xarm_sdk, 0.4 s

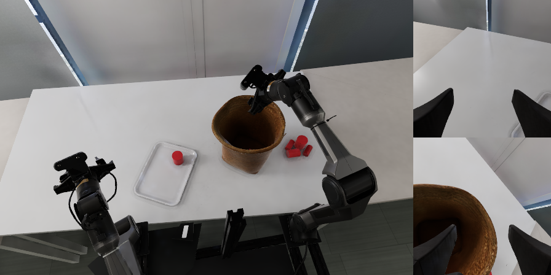R 375 -171 329, 62 16 -77, 65 -66 38, 72. L 172 393 280, 75 44 -50, 46 -88 -10, 79. Camera -182 21 972, 53 -1 -85, -6 -100 -2
right.set_servo_cartesian([375.5, -171.4, 329.2, 153.6, -30.7, 59.0])
right.set_gripper_position(617)
left.set_servo_cartesian([172.0, 392.7, 280.0, -169.1, -59.4, 18.0])
left.set_gripper_position(675)

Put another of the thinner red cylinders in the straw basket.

right.set_servo_cartesian([373.1, -238.0, 326.1, 150.5, -27.2, 55.8])
right.set_gripper_position(618)
left.set_servo_cartesian([172.0, 392.5, 279.9, -169.0, -59.3, 17.8])
left.set_gripper_position(681)
